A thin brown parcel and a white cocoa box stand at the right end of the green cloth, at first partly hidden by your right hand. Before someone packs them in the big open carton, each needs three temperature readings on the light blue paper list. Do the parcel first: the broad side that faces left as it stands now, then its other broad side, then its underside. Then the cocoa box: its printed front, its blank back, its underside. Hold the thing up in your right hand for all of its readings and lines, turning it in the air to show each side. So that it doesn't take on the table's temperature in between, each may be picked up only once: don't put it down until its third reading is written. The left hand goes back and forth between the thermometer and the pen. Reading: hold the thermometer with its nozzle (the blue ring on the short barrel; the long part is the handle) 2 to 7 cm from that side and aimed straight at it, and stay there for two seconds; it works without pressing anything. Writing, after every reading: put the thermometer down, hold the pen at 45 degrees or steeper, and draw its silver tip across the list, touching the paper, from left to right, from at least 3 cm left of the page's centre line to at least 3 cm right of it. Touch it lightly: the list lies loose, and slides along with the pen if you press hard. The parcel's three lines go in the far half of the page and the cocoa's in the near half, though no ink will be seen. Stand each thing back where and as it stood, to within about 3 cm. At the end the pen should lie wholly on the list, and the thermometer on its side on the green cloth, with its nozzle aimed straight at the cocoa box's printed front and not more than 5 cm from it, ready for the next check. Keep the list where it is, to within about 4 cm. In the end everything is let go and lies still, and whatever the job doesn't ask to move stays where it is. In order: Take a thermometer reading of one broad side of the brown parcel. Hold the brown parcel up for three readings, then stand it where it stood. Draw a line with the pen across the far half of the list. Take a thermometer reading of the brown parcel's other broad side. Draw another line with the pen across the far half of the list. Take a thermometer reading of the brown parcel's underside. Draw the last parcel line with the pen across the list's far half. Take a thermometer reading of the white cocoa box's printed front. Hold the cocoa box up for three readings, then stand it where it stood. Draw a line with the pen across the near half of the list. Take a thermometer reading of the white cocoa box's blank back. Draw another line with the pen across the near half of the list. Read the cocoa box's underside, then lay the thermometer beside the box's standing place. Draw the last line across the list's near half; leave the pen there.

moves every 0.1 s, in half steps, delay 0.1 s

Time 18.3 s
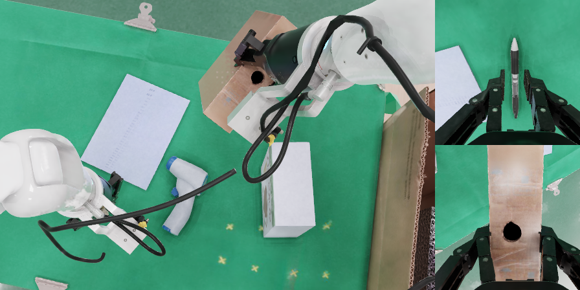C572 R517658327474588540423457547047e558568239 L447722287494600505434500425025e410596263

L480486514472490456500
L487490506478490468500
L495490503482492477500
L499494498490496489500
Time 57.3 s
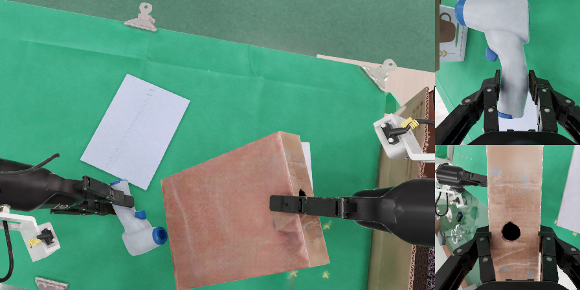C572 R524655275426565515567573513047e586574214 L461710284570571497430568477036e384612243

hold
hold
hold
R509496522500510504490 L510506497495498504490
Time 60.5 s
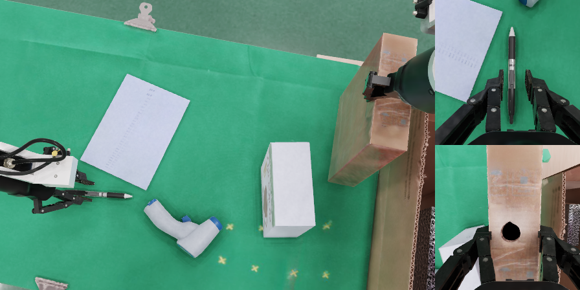C572 R566660316506596527598500478047e560550235 L440719292545589497491501400028e384605248

R507498505
R507498505
R509498505
R506500504
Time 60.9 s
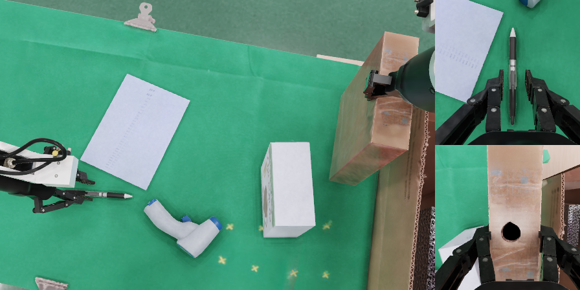C572 R566660316506596527598500478048e560550235 L441719292545589497491501400028e384605248

R505500502
R505500502
R506498504
R509496505
R509496505
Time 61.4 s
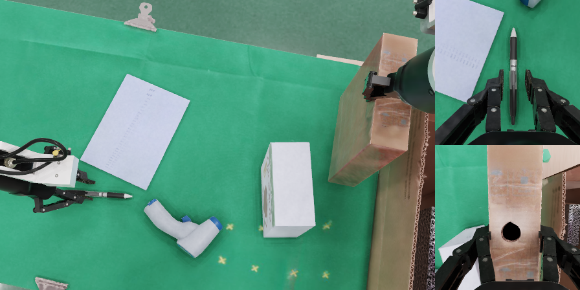C572 R566660316506596527598500478048e560550235 L441719293545589497491501400028e384605248

R509496505
R509496505 L506514499
R507496505 L515528499
R507496505 L521536497
R507498505 L521536498
R507498505 L515524499
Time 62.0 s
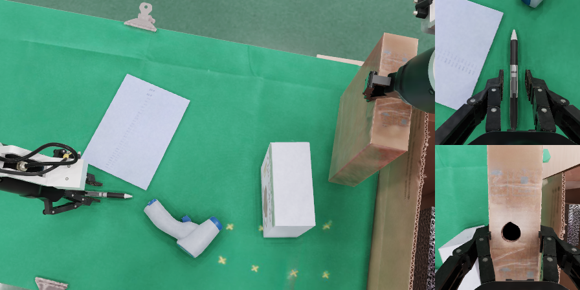C572 R566660316506596527598500478048e560550235 L444725292545589497491502400028e388607249

R507498505 L509512500
R507498505 L503504501500500500472
R507498505 L501502502500500500472
R506498504 L501478506507508501483
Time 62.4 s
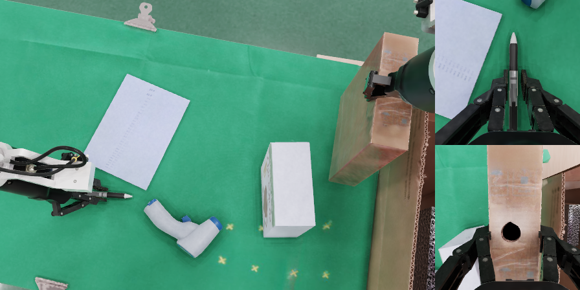C572 R566660316506596527598500478048e560550235 L445727292545589497491501400014e390609249

R506498504 L501454511516518501491
R506498504 L500446547541546507491
R506498504 L499452576561566515491
R506498504 L511454599567574519491
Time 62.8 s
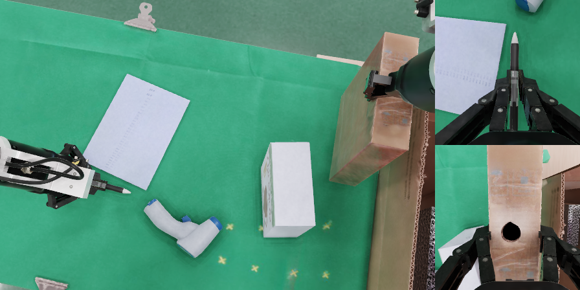C572 R566660316506596527598500478048e560550235 L446719298542591505466521408010e384606247

R509498505 L511460610567576523491
R509496505 L511466615563574529491
R509498505 L518468614560574533491
R507498505 L521474612558574536491
